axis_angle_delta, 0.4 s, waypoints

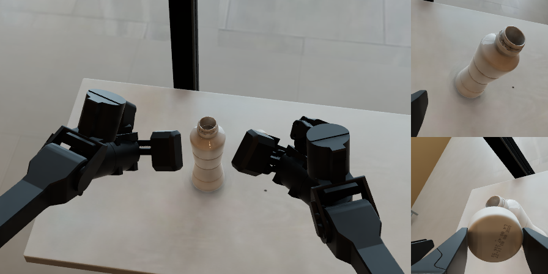R 305 -67 274, 72 60 -35, 29 -72 -63, 33. L 313 115 223, 69 -37 -62, -15 -91 38, 85. Camera -385 -87 1173, 61 10 -79, 15 -99 0

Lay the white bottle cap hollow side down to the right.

right position: 5.7 -7.2 -6.7; rotation: -0.78 0.62 -0.09 38.1; gripper: 2.2
left position: 1.6 -3.0 -8.6; rotation: 0.53 -0.70 -0.47 26.6; gripper: 8.6
